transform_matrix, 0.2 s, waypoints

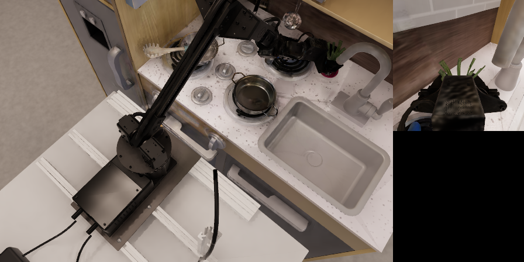R 470 -155 47, 63 -70 -33, -74 -67 1, 36. Camera -101 -211 660, 32 27 -91, 65 -76 0
matrix: 0.228 -0.740 0.633 0.470 -0.239 -0.673 -0.700 -0.155 0.944 0.008 -0.331 0.047; gripper: 0.036

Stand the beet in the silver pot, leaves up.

matrix: 0.234 -0.739 0.632 0.468 -0.230 -0.674 -0.702 -0.146 0.945 0.019 -0.328 0.050; gripper: 0.000
